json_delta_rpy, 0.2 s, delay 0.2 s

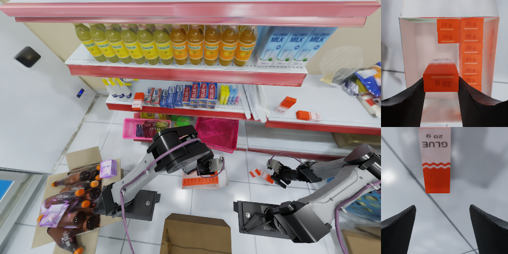R 186 -514 81, 12 24 -96, 86 -51 -2, 72. L 184 -41 201, 6 -55 -83, -99 -12 0, 40. Camera 58 4 976, 45 8 -89, 10 -99 -4

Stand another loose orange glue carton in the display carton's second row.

{"right": {"position": {"x": 4.0, "y": 10.3, "z": -1.8}, "rotation": {"roll": 1.6, "pitch": -1.2, "yaw": 0.0}, "grip": 0.83}, "left": {"position": {"x": -1.3, "y": -2.3, "z": -27.3}, "rotation": {"roll": 0.2, "pitch": 0.2, "yaw": 0.0}, "grip": 0.40}}
